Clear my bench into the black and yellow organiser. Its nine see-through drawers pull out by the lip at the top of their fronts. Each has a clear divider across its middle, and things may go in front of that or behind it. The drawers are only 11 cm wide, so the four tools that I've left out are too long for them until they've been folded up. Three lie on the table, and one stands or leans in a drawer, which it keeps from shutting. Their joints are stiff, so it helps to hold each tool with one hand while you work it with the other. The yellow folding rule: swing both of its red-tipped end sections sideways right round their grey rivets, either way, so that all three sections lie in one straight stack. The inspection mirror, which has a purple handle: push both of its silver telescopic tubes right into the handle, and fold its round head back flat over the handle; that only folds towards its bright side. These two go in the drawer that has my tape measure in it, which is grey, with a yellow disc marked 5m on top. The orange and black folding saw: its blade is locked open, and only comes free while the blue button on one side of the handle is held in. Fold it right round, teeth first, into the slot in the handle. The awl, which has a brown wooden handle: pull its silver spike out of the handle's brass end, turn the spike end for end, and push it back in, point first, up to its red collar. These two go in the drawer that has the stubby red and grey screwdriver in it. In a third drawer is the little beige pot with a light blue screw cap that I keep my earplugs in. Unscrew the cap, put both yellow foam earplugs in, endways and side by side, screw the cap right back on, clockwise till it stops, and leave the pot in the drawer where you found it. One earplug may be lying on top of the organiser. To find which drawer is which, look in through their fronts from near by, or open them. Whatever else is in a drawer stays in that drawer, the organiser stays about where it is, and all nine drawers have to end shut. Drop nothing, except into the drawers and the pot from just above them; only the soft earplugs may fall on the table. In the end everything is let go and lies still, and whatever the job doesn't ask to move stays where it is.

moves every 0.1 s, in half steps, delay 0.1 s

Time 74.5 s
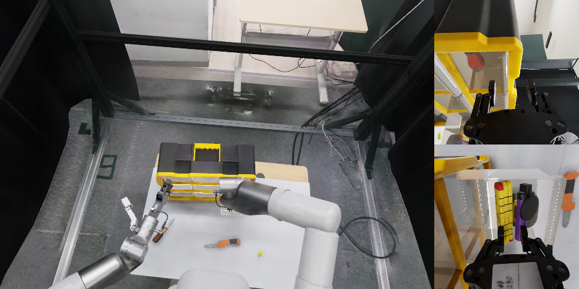C561 R518791340508599509499509400023e568686295 L459761349537499593500400499044e378736239

hold
R500480500
R500458500
R500442502
R500440502
R499464494497512509477
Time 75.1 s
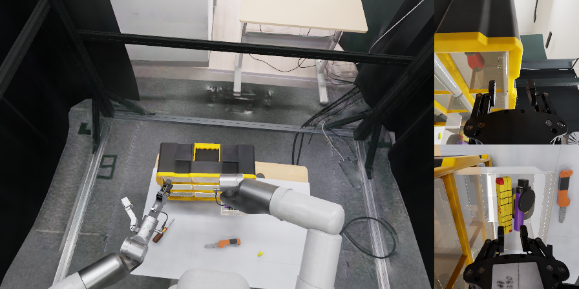C561 R518785339508599508499509400023e569682293 L459761349537499593500400499044e378736239

R500488486493526519477
R503502481492532524487
R503502481492532524500e553512488
R499502480492530524500e546506485
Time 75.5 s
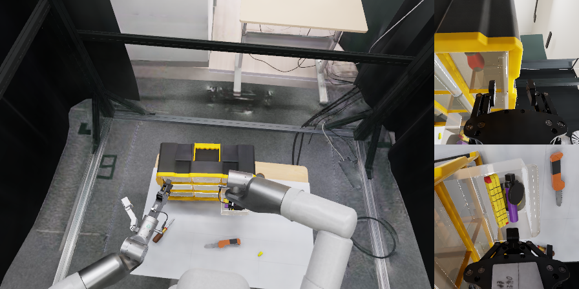C561 R518781336496600504481503402000e578683291 L459761349537499593500400499044e378736239

R505500483493530521500
R505502481492530524500
R503504479492530524500
R501504480492532524500e545504477
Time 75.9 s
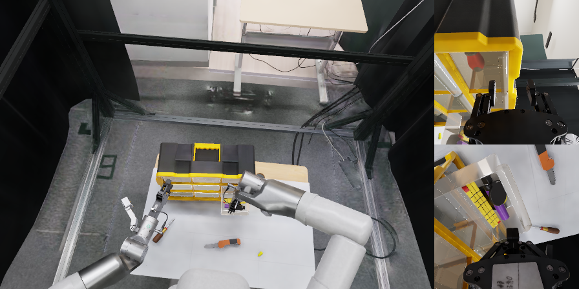C561 R518781333480598501460493408000e588686288 L459761349537499593500400499044e378736239

R501502480492532524500e540496473
R510502484493530521500
R507502483493530521500
R505504479491532522500
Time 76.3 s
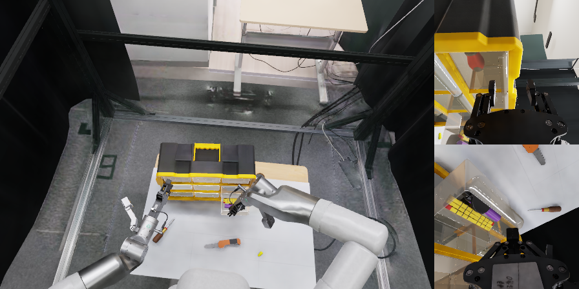C561 R518781329464593502443480420000e597689283 L459761349537499593500400499044e378736239

R501502480492532524500
R503504481492530524500
R505506483492530524500
R506510485491532522500
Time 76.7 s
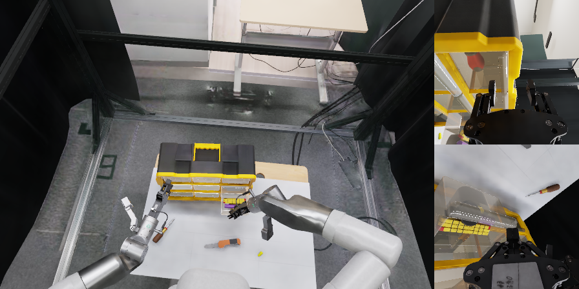C561 R517781325452587505433467434000e606693277 L459761349537499593500400499044e378736239

R506512485491532522500
R504510487492530524500
R504510489492532524500
R505510491491532522500
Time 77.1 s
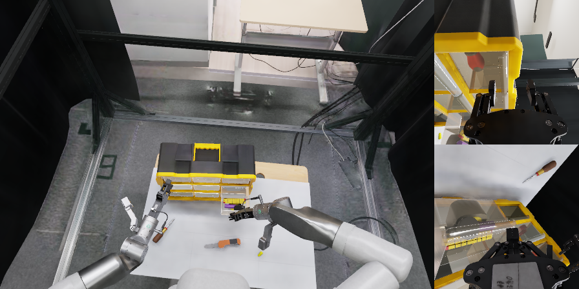C561 R518783323438577514427450454000e614699269 L459761349537499593500400499044e378736239

R505510491491532522500
R503510493491532522500
R505512493489532522500
R505514493491532522500
